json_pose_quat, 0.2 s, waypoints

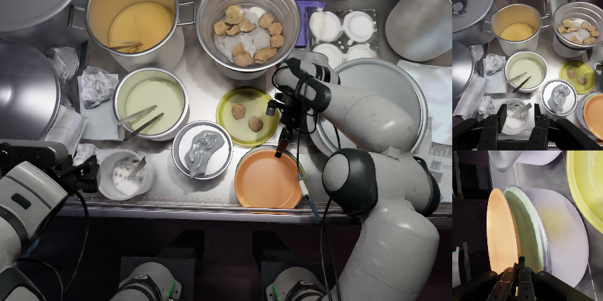R 429 -180 118, -83 25 -49, 46 -18 -87, 3. L 345 274 593, 48 1 -88, -2 -100 -3, 44. Camera 307 -11 1113, 13 2 -99, 3 -100 -1
{"right": {"position": [0.429, -0.180, 0.118], "rotation": [0.398, -0.704, -0.500, 0.310], "gripper": 0.003}, "left": {"position": [0.345, 0.274, 0.593], "rotation": [0.011, -0.969, 0.013, -0.246], "gripper": 0.044}}

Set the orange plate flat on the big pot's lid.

{"right": {"position": [0.429, -0.181, 0.168], "rotation": [0.399, -0.702, -0.500, 0.312], "gripper": 0.000}, "left": {"rotation": [0.012, -0.970, 0.016, -0.244]}}
